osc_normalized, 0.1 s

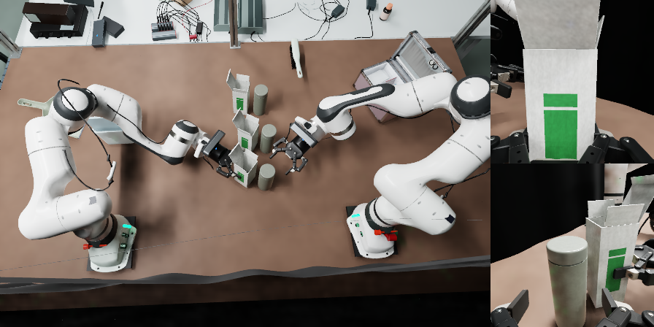R 213 -150 123, -58 75 -31, 79 61 0, 90. L 211 -18 98, -61 -79 -1, -79 61 1, 67. Camera -217 7 1226, 38 -2 -93, -5 -100 1

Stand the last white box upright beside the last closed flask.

[0.000, 0.000, 0.000, 0.000, 0.000, 0.000, -1.00, -0.002, 0.010, -0.033, 0.010, 0.001, -0.002, 0.40]
